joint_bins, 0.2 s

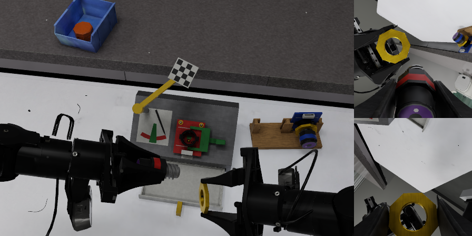R joints 15 84 -46 73 51 33, 273 -55 194, 20 82 -53, -81 -17 -57, 45. L joints -14 90 -49 -86 59 -92, 290 41 224, 20 -92 -34, 85 34 -41, 34. Camera 18 -46 758, 57 10 -81, 18 -98 0

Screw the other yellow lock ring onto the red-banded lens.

126 136 123 136 132 129 0 128 128 128 128 128 128 0
